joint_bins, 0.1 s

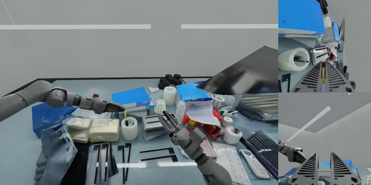R joints -81 -40 -34 -87 51 52 27, 355 -100 287, 73 58 37, 66 -74 -15, 40. L joints 22 63 52 -77 -119 63 -15, 430 128 267, 29 -85 -45, -12 -50 86, 8. Base. Camera -115 26 699, 87 0 -50, 0 -100 0

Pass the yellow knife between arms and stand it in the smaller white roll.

128 128 128 128 128 128 128 87 137 132 127 117 106 114 140 3 128 128 128
